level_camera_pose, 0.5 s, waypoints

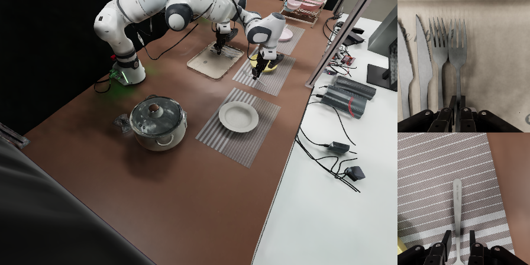R 370 733 904, -2 100 0, -73 -2 -69, 28. L 150 734 1166, -1 100 0, -59 0 -81, 8. Camera 762, 0 84 55, 100 0 0
R592683476498600500427498431028 L537684542499600500441500419008

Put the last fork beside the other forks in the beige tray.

R593687476500600500427500431028 L538686542500600500441500420000
